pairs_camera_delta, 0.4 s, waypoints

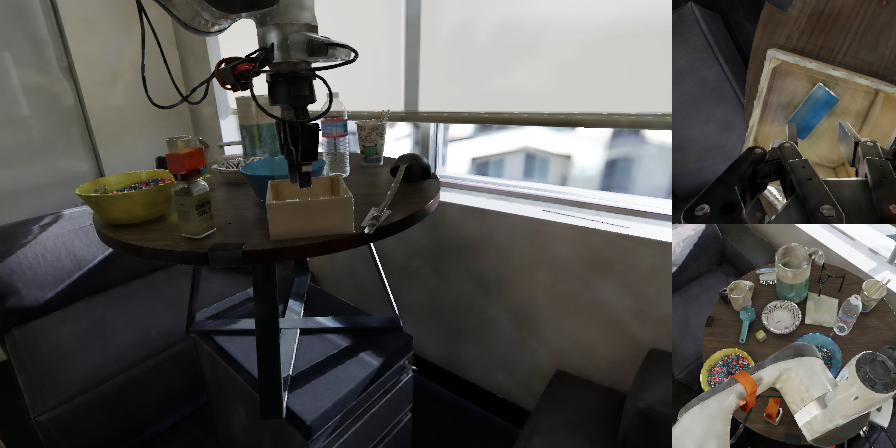R -59 -73 604, 5 94 33, -41 -29 87, 41. Camera 229, -5 -93 -36

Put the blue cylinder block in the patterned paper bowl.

position x=-5 y=+12 z=+9 rotation rx=-2.5 ry=+34.5 rz=+12.2 grip=+1
